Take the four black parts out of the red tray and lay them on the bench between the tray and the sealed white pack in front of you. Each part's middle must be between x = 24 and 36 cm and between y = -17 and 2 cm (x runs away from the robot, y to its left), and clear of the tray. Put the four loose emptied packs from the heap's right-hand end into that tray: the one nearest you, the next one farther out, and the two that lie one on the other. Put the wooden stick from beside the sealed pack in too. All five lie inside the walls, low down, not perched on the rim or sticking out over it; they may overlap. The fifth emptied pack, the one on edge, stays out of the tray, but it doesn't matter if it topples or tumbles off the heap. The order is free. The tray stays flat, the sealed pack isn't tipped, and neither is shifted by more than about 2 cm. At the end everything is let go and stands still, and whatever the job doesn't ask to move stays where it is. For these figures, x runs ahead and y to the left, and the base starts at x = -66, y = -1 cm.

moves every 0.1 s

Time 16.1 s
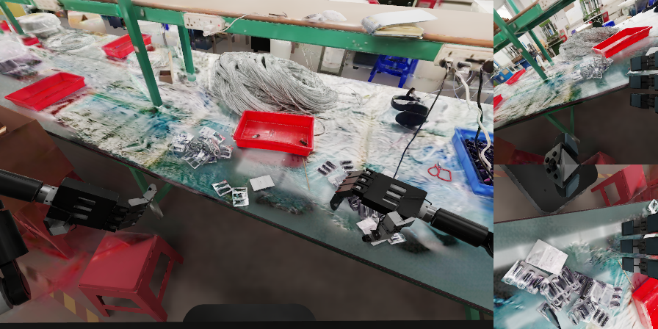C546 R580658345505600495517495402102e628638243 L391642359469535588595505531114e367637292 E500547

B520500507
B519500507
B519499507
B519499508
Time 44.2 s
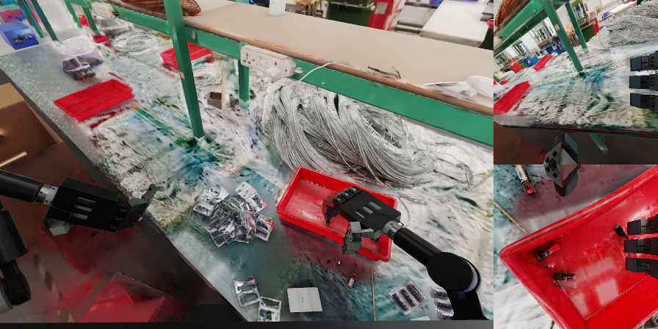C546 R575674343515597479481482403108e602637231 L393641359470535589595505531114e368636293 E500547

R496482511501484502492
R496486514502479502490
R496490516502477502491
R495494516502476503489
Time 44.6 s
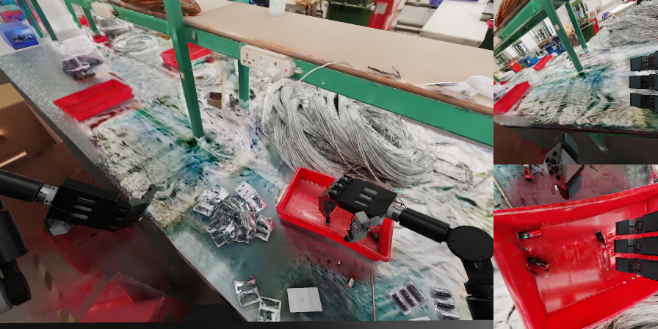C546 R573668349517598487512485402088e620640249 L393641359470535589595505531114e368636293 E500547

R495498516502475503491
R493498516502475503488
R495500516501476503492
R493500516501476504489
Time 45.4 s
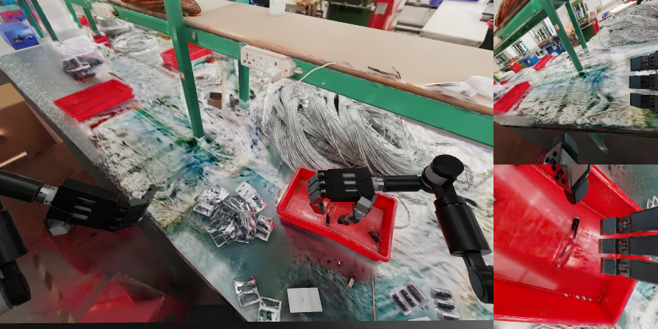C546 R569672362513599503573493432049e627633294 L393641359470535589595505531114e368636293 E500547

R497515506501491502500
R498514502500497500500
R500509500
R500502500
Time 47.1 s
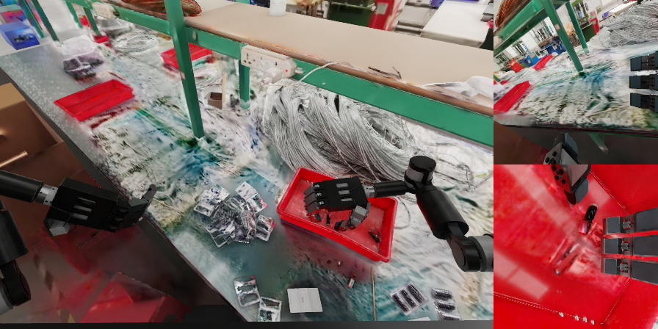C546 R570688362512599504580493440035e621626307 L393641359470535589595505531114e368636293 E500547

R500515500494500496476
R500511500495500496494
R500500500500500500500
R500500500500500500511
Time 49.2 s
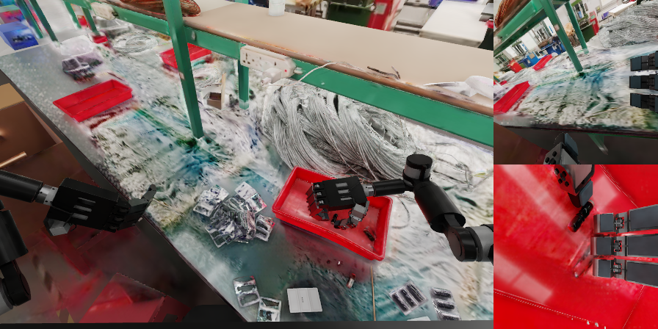C546 R571689364515599500579488440019e620623311 L393641359470535589595505531114e368636293 E500547

R499504502496500497490
R500502502499500498496
R499500502501500500493
hold
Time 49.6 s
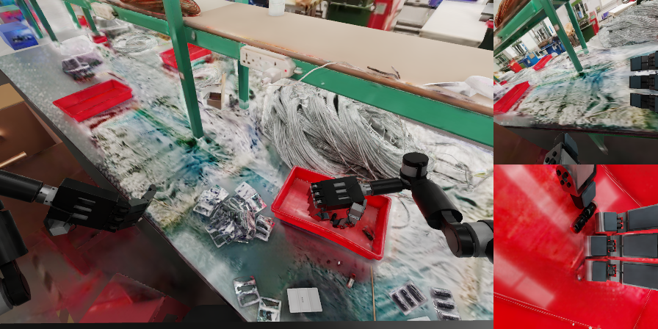C546 R571690364516599497579485440007e619622313 L393641359470535589595505531114e368636293 E500547

hold
hold
hold
R500493500
R500485501
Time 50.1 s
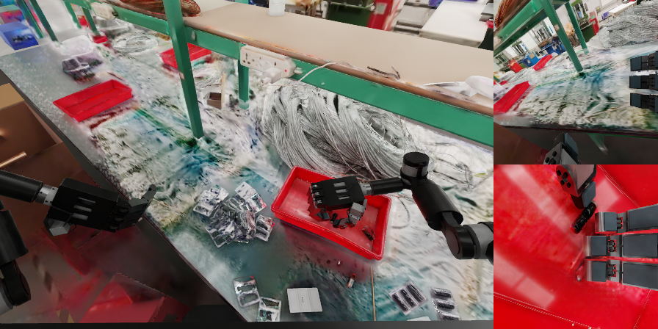C546 R571688364517598497579484440007e620623312 L393641359470535589595505531114e368636293 E500547

R500476500
R500468500
R500468501
R500469501
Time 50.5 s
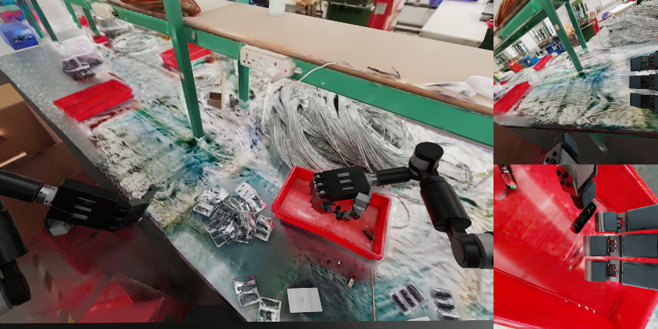C546 R571675364517598497578484440007e622626308 L393641359470535589595505531114e368636293 E500547

R500476501
R500484501
R500492500
hold
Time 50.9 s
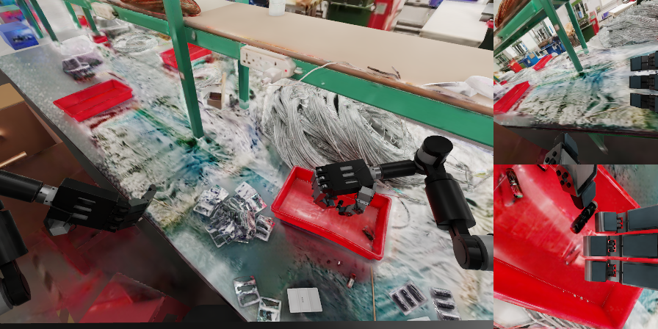C546 R571669364517599497579485440007e623626307 L393641359470535589595505531114e368636293 E500547

hold
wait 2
R498495493
R497490486
R494493469500501500500
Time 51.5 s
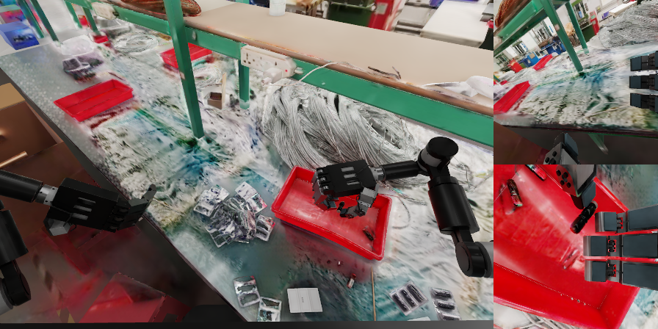C546 R570667359517598497578485440007e624629301 L393641359469535589595505531114e368636293 E500547

R491498454
R489500443501502499500
R487502435
R488506437500502500500
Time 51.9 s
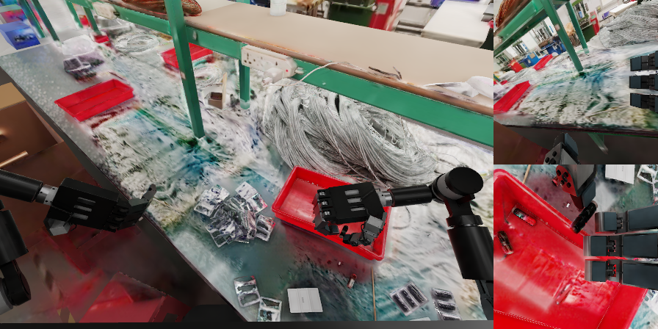C546 R566666335518598497577484438007e628637278 L393641360470535589595505531114e368636293 E500547

R489508441
R492521457
R495534471499501500500
R497542486
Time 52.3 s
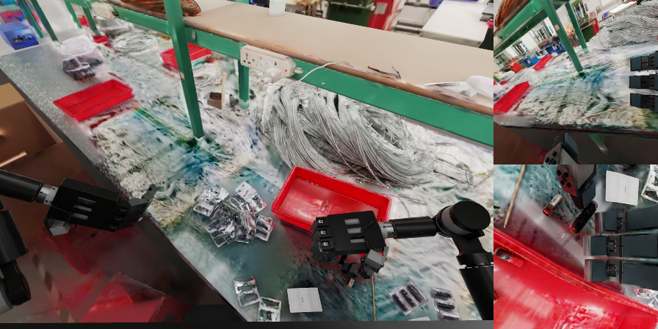C546 R562676319517598497576485436007e629640260 L393641360470535589595505531114e368636293 E500547

R498547495
R499537499
R500525499
R499512500500500500519
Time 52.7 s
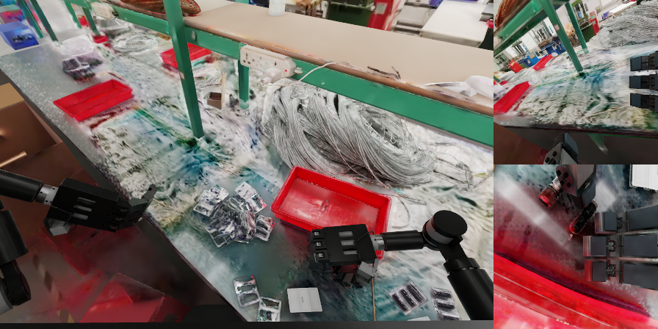C546 R562690319517598496575485436012e626640259 L393641360470535589595505531114e368636293 E500547

R499501499500500500519
R500499500500500500506
hold
hold
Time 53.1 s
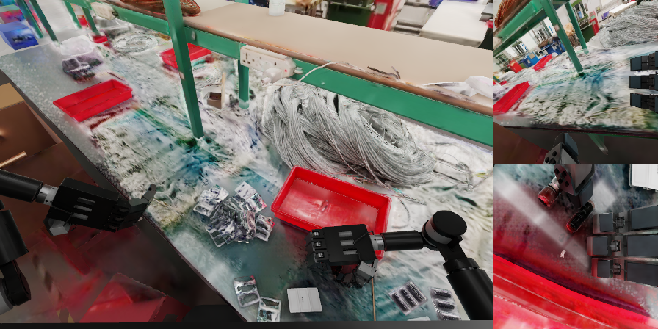C546 R562690319517599497575485436024e626640259 L393641360470535589595505531114e368636293 E500547

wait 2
R500491500
R500481500
R499468501
R500458501
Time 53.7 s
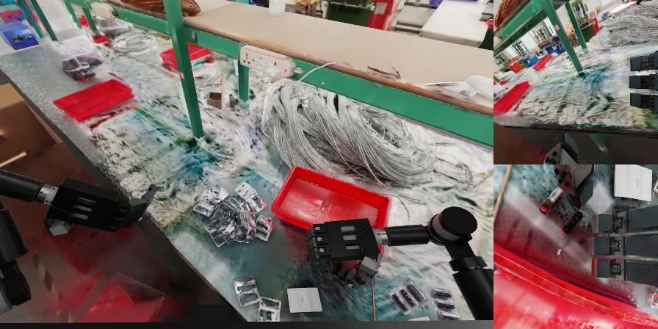C546 R562679319517598495575484436024e627640259 L393641360470535589595505531114e368636293 E500547

R499460507501501500506
R496463513501502500506
R492475527502505501513
R490486539502508501514
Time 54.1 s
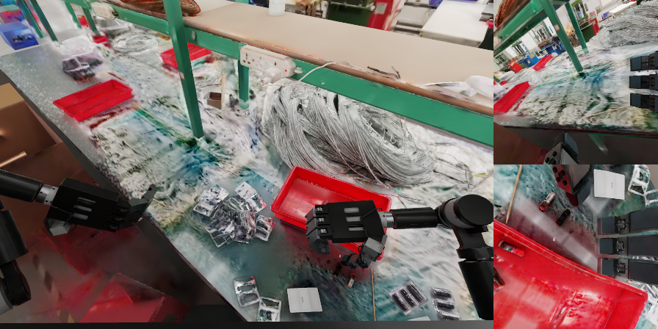C546 R560666327516599496572485432042e626640265 L393641360470535589595505531114e368636293 E500547

R487494549501510501522
R484498556502511502518
R483500558502512502523
R483499558502512502518
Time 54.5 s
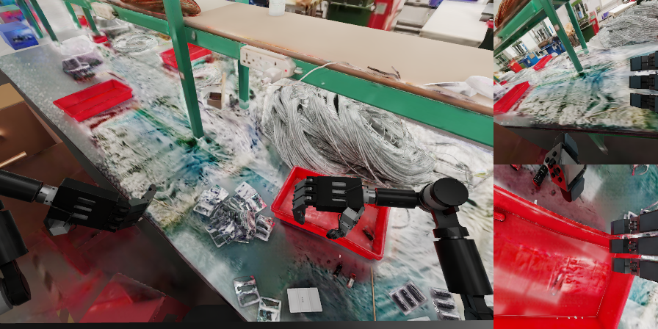C546 R553665350513599495559489420079e618640277 L393641359470535589595505531114e368636293 E500547

R483499558501512502523
R483500557501512501517
R485501549501511501517
R487501541502509501511
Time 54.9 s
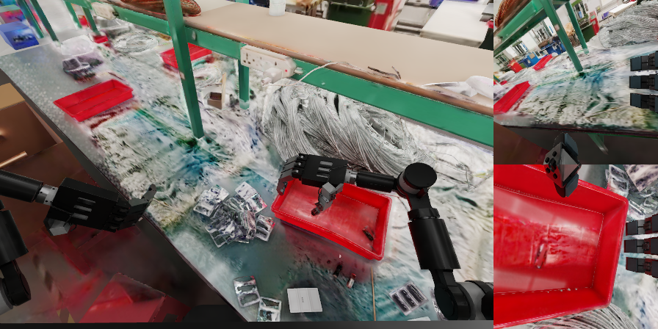C546 R547666373510599495545491411110e608639287 L393641359470535589595505531114e368636293 E500547

R492508527501505501506
R495515514500503501500
R497520506
R499526502
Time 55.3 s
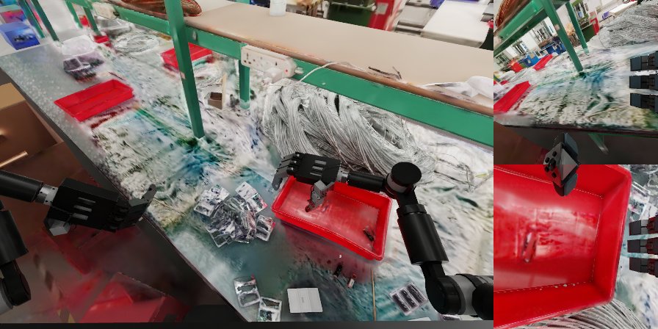C546 R545673379510599496541492409114e605638290 L393641359470535589595505531114e368636293 E500547

R503518498
R506510494
R509505493
R511502492
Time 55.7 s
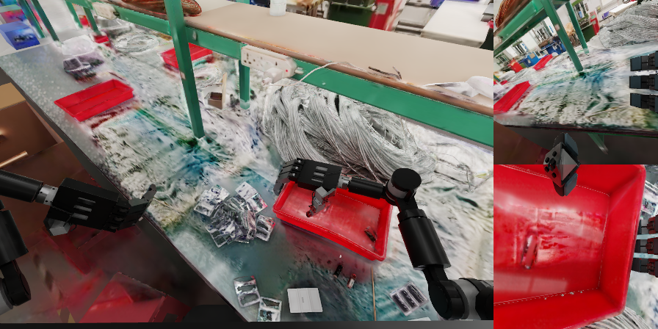C546 R548677377509599495541492409114e606639287 L393641359470535589595505531114e368636293 E500547

R512501491
R512501491
R511501492
R510500492
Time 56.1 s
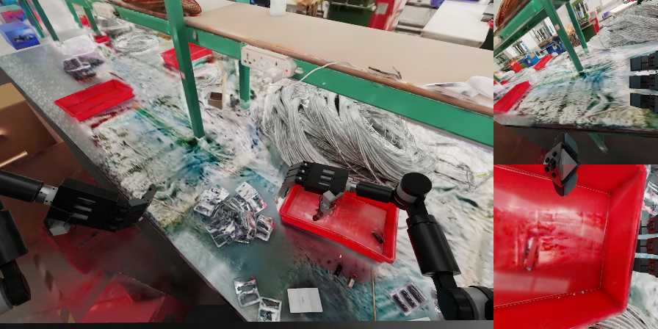C546 R552677373509599495541492409114e609640284 L393641359470535589595505531114e368636293 E500547

R506500496
R502501499
hold
hold
R496496502
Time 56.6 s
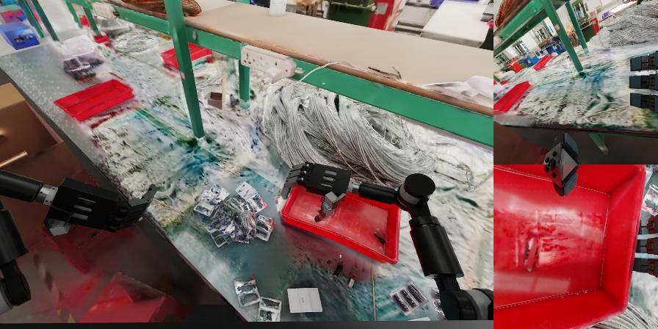C546 R553677372509599495541492409114e610640283 L393641359470535589595505531114e368636293 E500547

R493493504
R495487503
R498481501
R500484501
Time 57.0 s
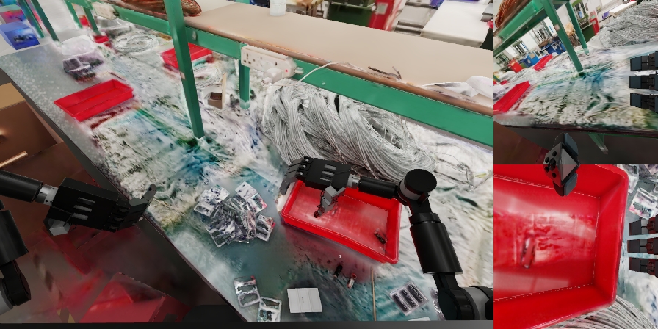C546 R552671373509599495541492409114e610639284 L393641359470535589595505531114e368636293 E500547

R500487501
R502484498
R505481497
R517484490500499498500
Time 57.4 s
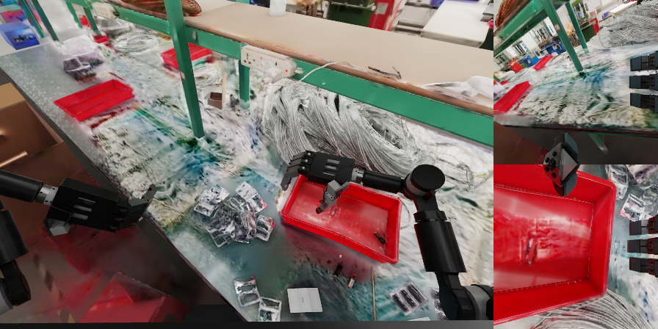C546 R553663372509599495542492409114e612639284 L393641359470535589595505531114e368636293 E500547

R528487482500499497500
R539494474500498496500
R547501469499498495500
R550502466499498495500
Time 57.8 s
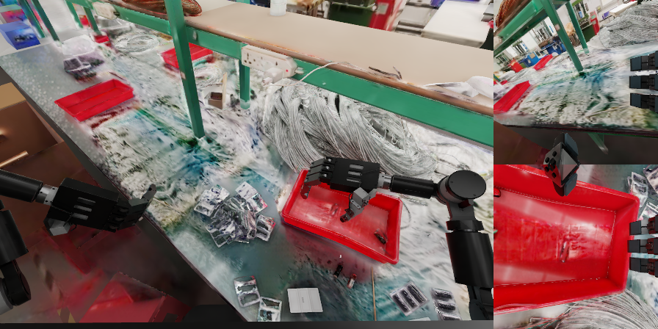C546 R571661361516599495543488410114e624639277 L393641360470535589595505531114e368636293 E500547

R551504465499498496500
R550503466499498496500
R550502466499498495500
R545502470500498496500
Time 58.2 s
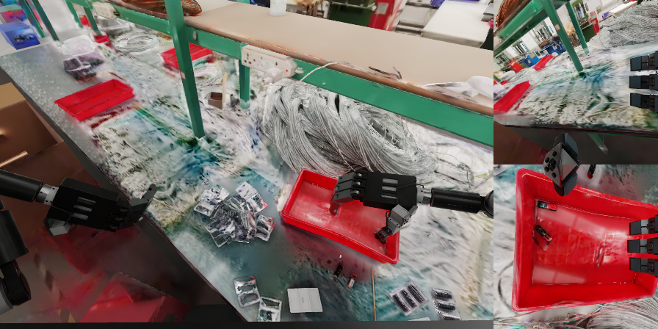C546 R592662346522597494545485412114e637635265 L393641360470535589595505531114e368636293 E500547

R538503473499498496500
R527501481499499497500
R518501487
R508501494
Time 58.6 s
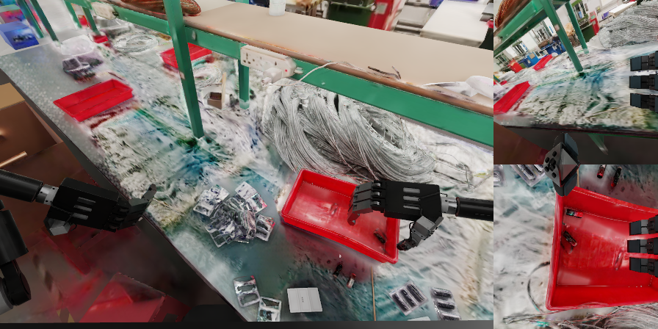C546 R602662339525597494545483413114e643632259 L393641360470535589595505531114e368636293 E500547

R502501498
hold
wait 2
R509500498
R519500497
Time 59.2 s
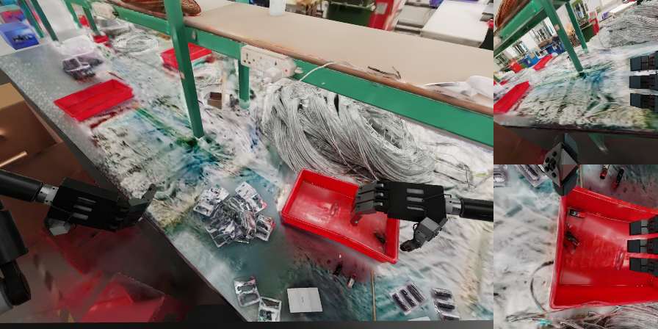C546 R605662338525597495546483413114e645631258 L393641360470535589595505531114e368636293 E500547

R531500494
R540500492
R542502491
R543504491
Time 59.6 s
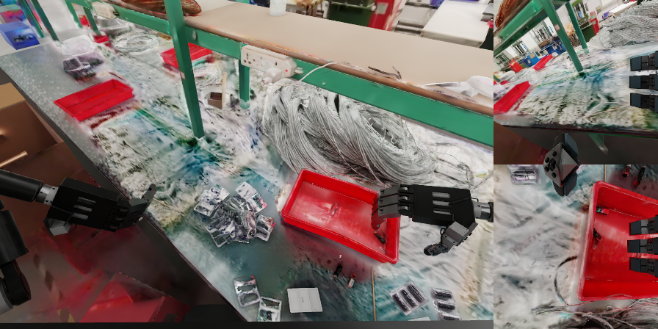C546 R622663335525597495545483413114e651627257 L393641360470535589595505531114e368636293 E500547

R533514493
R522523495
R511532497
R503539498
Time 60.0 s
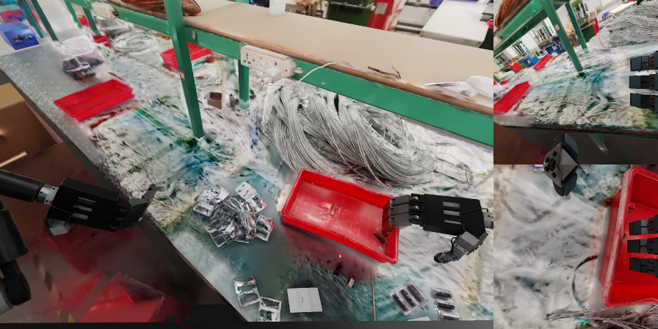C546 R631674334526597495545483412114e652626257 L393641360470535589595505531114e368636293 E500547

R500531499
R499521499
R493510504
R486503509
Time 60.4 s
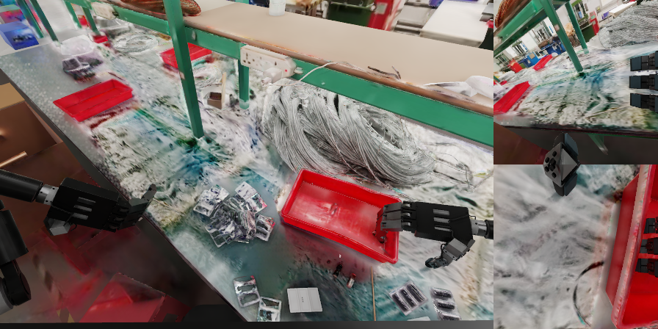C546 R629681334525597494546483413114e650628259 L393641360470535589595505531114e368636293 E500547

R481501513
R478501514
R477500515
R477500515
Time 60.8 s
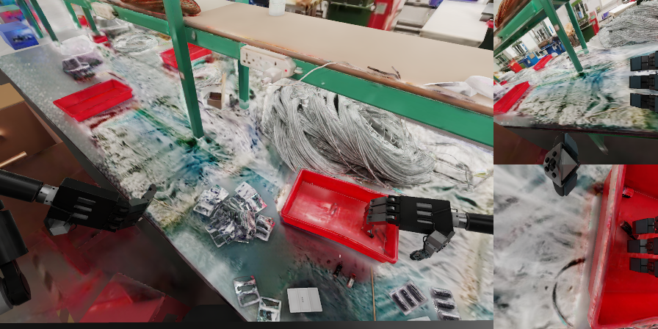C546 R620681340525597494546483413114e646631262 L393641360470535589595505531114e368636293 E500547

R482501513
R486501510
R492490505
R498480501
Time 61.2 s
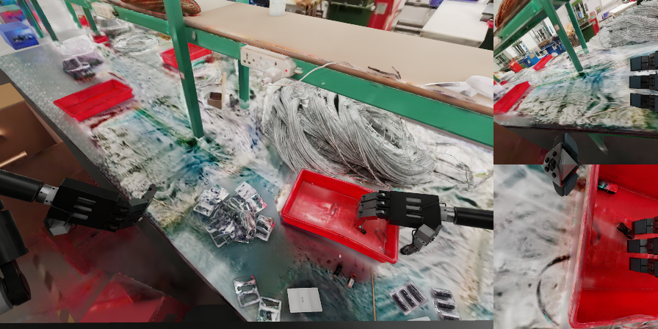C546 R614679344525597494546482413114e643632264 L393641360470535589595505531114e368636293 E500547

R498475502501503500500
R496472503501506500500
R492477506502512501488
R488483508503518501488
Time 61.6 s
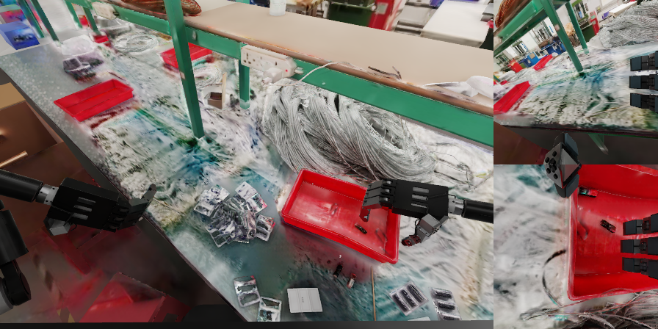C546 R612668346523597493533485407101e641633258 L393641360470535589595505531114e368636293 E500547

R485489510503522501491
R484493511503524502488
R484499510502526503490
R483500510503526502488
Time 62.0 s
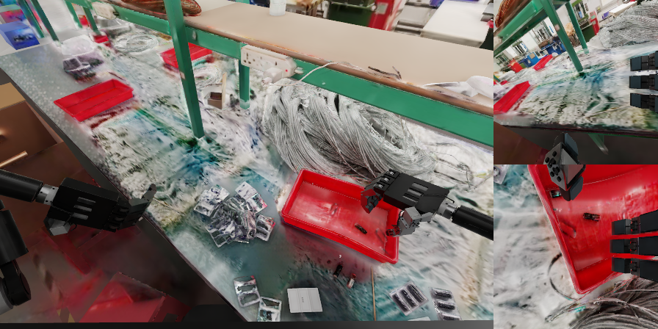C546 R605665351517598489497489401078e623638246 L393641360470535589595505531114e368636293 E500547

R483502510503526502491e441507473
R482502510503525502488e434502478
R485507511503525502491
R483512509503524503489
